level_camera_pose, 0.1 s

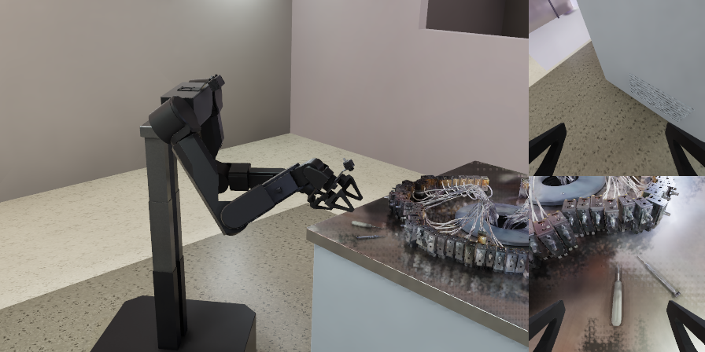R 286 716 1714, 77 54 -34, -40 0 -91, 99. L 269 913 2203, 84 54 -5, -15 14 -98, 99. Base. Camera 792, 0 34 94, 100 0 0
R571679678577554466460500409099 L567728801584554495485514402099 B500500500

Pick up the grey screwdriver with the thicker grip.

B501501500
